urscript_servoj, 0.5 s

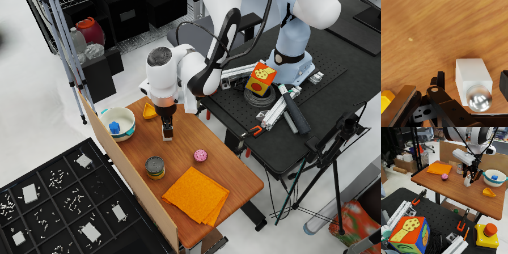R joints -3 27 0 -123 -4 148 28, 563 -29 53, -2 0 -100, 49 87 -1, 62. Camera 871 544 939, -34 -48 -81, -81 58 0
servoj([-0.0609, 0.4692, 0.0060, -2.1485, -0.0624, 2.5896, 0.4951])
rq_move(78)

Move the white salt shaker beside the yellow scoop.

servoj([-0.0616, 0.4822, 0.0049, -2.1415, -0.0691, 2.6161, 0.4908])
rq_move(100)
